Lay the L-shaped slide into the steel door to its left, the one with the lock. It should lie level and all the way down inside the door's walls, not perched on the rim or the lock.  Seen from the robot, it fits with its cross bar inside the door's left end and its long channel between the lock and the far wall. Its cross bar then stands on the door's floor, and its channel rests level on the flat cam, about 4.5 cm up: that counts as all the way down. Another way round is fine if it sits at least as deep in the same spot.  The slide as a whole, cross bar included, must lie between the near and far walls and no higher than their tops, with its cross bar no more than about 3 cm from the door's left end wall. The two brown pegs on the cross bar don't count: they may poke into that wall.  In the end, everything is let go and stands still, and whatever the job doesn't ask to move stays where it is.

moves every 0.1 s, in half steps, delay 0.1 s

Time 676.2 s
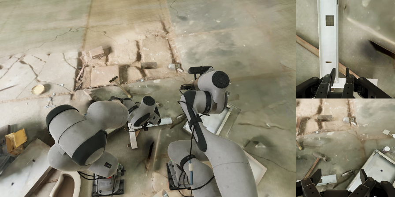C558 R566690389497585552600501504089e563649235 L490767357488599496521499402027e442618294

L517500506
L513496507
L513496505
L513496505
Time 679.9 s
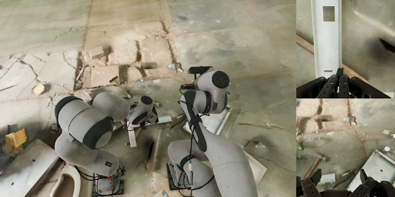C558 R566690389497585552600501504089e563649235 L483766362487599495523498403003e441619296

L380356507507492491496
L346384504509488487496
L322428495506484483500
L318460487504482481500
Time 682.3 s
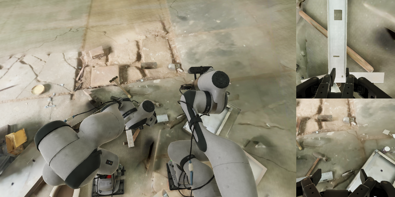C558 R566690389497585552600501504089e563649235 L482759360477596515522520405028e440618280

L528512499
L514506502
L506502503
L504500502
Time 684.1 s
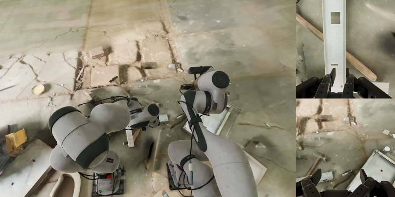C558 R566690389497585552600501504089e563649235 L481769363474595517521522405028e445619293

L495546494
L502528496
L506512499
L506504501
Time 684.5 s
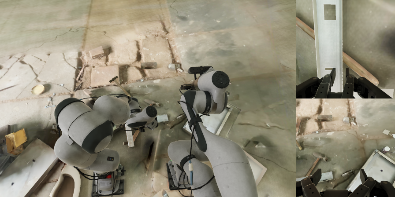C558 R566690389497585552600501504089e563649235 L479775362474596515522520405028e445619301

L506500501
L504500500502502498472
L504500500502502498472
L502500498502500500476
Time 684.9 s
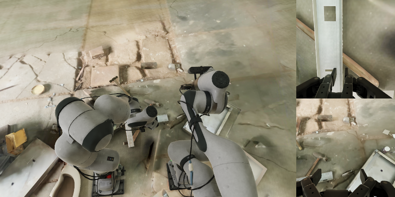C558 R566690389497585552600501504089e563649235 L480775363475596515521521405009e446620302

L500502496500500500486
hold
hold
hold
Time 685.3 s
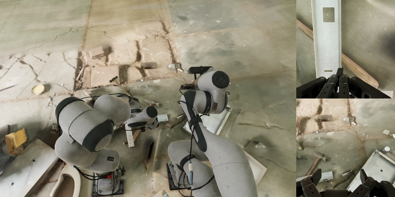C558 R566690389497585552600501504089e563649235 L481775363475596515521521405003e446620302

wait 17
L500492500
L502484500
L506458501
L510432503
L497394508
L482358516508498501497
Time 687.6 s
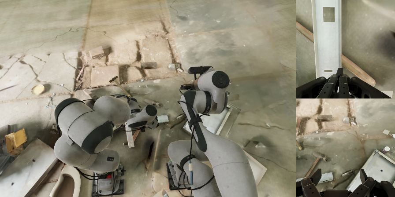C558 R566690389497585552600501504089e563649235 L481772361476597511522516404003e444619296

L432346523512494497497
L388346522513490491497
L341374517510486485497
L318400507508484479497
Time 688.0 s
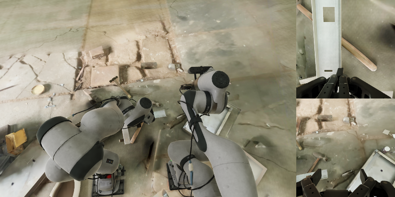C558 R566690389497585552600501504089e563649235 L464755365479597511527516405003e436620274

L315430500505482475497
L316450495505480471497
L322460493505478469497
L324466493505476469497
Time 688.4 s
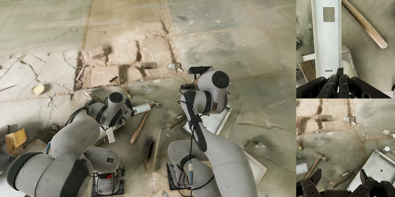C558 R566690389497585552600501504089e563649235 L434750366492599510540513409003e426624258

L323476481503478472497e425550417
L326484470501478472497e447542433
L329486464499478472497
L326480468501478474497
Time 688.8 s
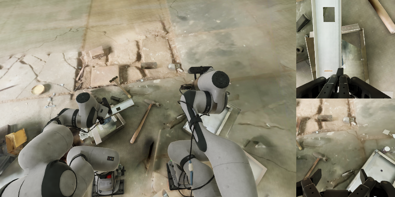C558 R566690389497585552600501504089e563649235 L409753361507599510551505414003e420628251

L327470480500482480497
L326464486500484484497
L344466492497488490497
L363472494495490492497
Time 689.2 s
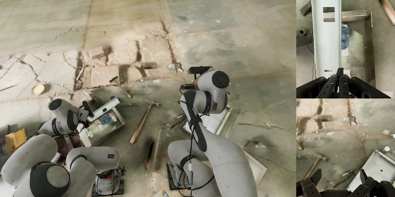C558 R566690389497585552600501504089e563649235 L388752357516598514557502418003e418629250

L395474497494492497497
L422474502494494497497
L451472509494496497497
L467472512496496496497
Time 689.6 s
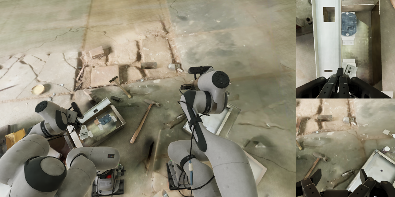C558 R566690389497585552600501504089e563649235 L380752355516598513559501419003e417628253

L473470513
L477470512
L477468512
L477468514
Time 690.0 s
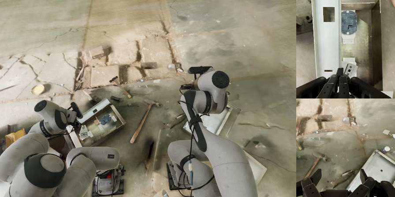C558 R566690389497585552600501504089e563649235 L379752355516598512559500419003e416627254

L477470512
L481478508
L488488503
L496498500
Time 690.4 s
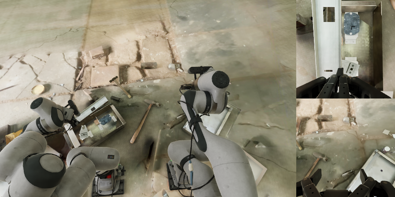C558 R566690389497585552600501504089e563649235 L376748357517598512560499420003e415627254

hold
L504504498
L504504498
L502502500
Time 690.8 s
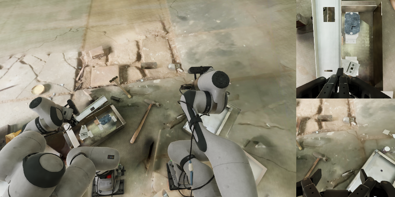C558 R566690389497585552600501504089e563649235 L376749356517598511560498420003e414627256

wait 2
L504512500
L504524502
L504552502
L502576504
L501592506
L498598504
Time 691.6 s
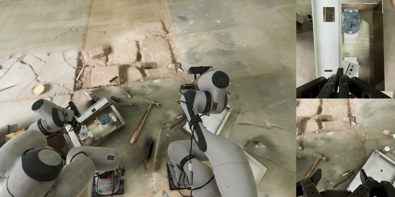C558 R566690389497585552600501504089e563649235 L377756356519598511560498420003e412626261

L494588501
L488576497499498508497
L486560498495498511497
L486550499495500513497
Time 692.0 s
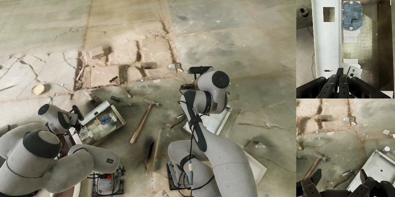C558 R566690389497585552600501504089e563649235 L378768356518598510560497420003e409623273

L490542501494500517497
L492538501492500519497
L494534501490498521497
L496532500490496521497
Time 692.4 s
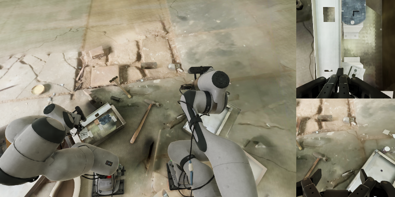C558 R566690389497585552600501504089e563649235 L377773356511599505559498419003e411621285

L496528500490496519497
L498526500490496519497
L498524500492496517497
L496520500494496515497
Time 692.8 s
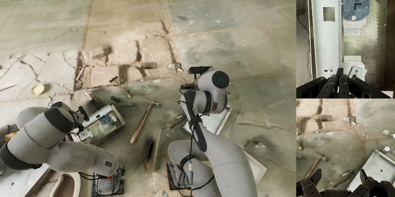C558 R566690389497585552600501504089e563649235 L377776356505600500559497419003e414620293

L496516498495496513497
L496512498499496508497
L496506500501496506497
L498504502503496506497
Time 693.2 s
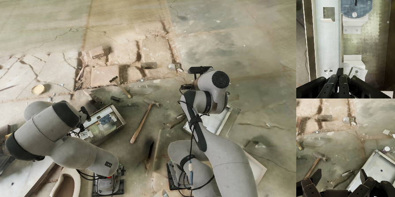C558 R566690389497585552600501504089e563649235 L377777356502600497559497419003e415620297

L498502504502496504497
L498502504504498504497
hold
L502504498
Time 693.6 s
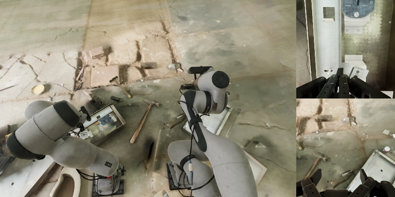C558 R566690389497585552600501504089e563649235 L376777357501600499560499420003e416620298

L504504496
L502502496
hold
hold
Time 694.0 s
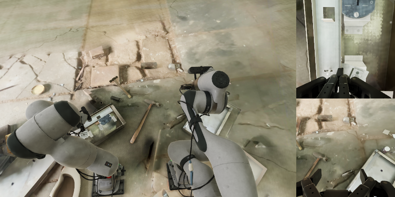C558 R566690389497585552600501504089e563649235 L377778356500600499560499420003e416620298

hold
hold
hold
hold
L500498502500500500518
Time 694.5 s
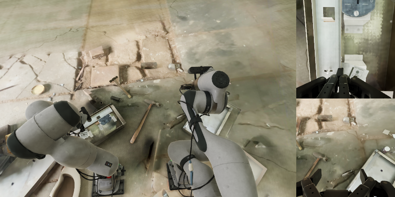C558 R566690389497585552600501504089e563649235 L376778356500600499560499420003e416620298

L500498502500500500518
L500498500500500500516
L502498498498498500506
hold
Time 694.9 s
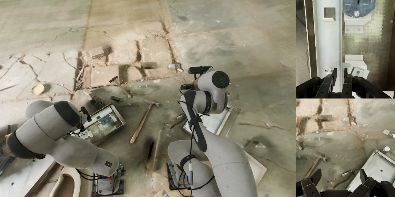C558 R566690389497585552600501504089e563649235 L376777356499600499560500420021e416620298

hold
L504488498
L504478498
L504446498
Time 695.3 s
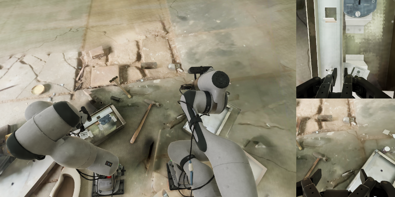C558 R566690389497585552600501504089e563649235 L376776356498600499560500420021e415620292

L504416498
L502384500502500496540
L504362500504498496540
L508368497503498494540
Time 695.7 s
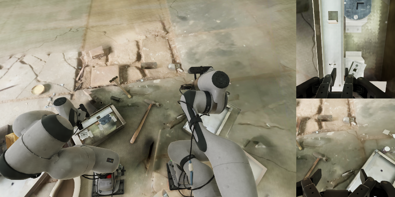C558 R566690389497585552600501504089e563649235 L375764357498600497560499420034e415621278

L513382495504500496540
L517418492502500496540
L517446492500502496536
L517476492498502496527
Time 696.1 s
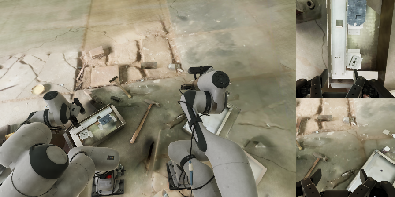C558 R566690389497585552600501504089e563649235 L375748357499600501561501421071e416625260

L515492492496502498518
L513502493494502499508
L511506491492502499500
L511508491492502499500
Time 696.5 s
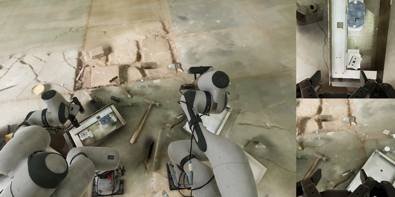C558 R566690389497585552600501504089e563649235 L375747357499600502561502421089e416626256

L511508491494502499500
L510506495
L508506497
L506504499
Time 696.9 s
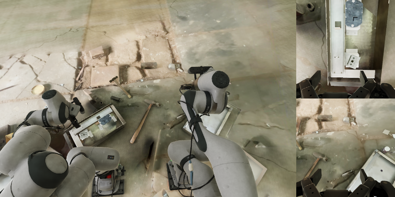C558 R566690389497585552600501504089e563649235 L376747356500600500561500420089e416626256

L504504502
L504504502
hold
hold
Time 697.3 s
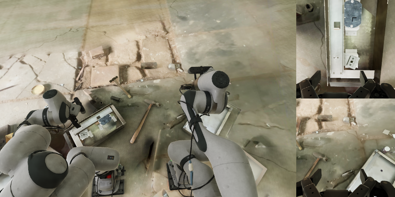C558 R566690389497585552600501504089e563649235 L377747356500600499560500420089e416626256

hold
hold
hold
hold
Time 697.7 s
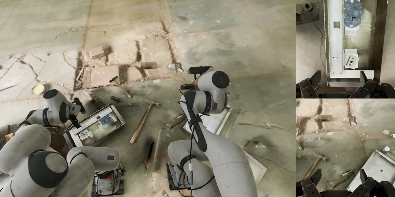C558 R566690389497585552600501504089e563649235 L377747356500600499560499420089e416626257

hold
hold
hold
hold
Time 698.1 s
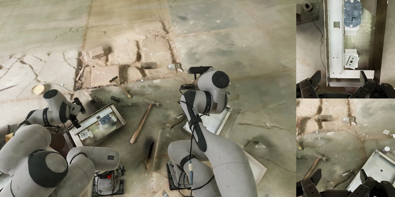C558 R566690389497585552600501504089e563649235 L377747356500600499560499420089e416626257

hold
hold
hold
hold
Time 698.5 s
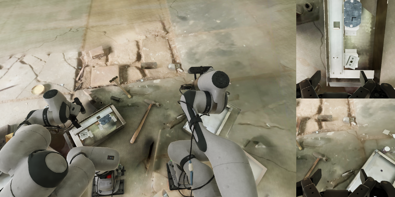C558 R566690389497585552600501504089e563649235 L377747356500600499560499420089e416626257

done
